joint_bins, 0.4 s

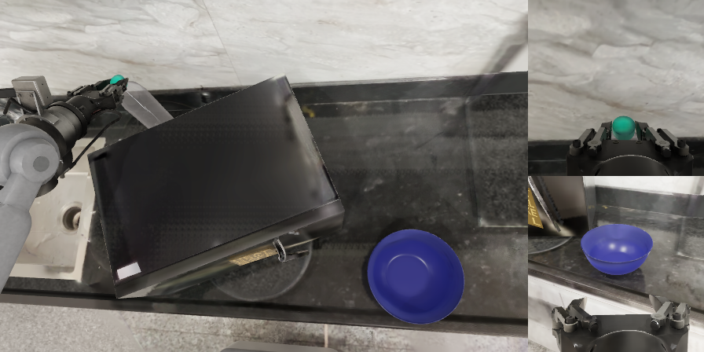R joints -131 53 110 123 51 -33 -53, 300 -435 116, 76 33 -56, 40 -92 0, 88. L joints 122 66 -82 -49 -138 36 -18, 855 244 264, 78 -2 -63, -2 -100 0, 32. Camera 476 -193 885, 27 18 -95, 5 -98 -17

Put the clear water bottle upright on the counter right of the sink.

128 128 128 128 128 128 128 255 128 114 141 135 130 127 136 0
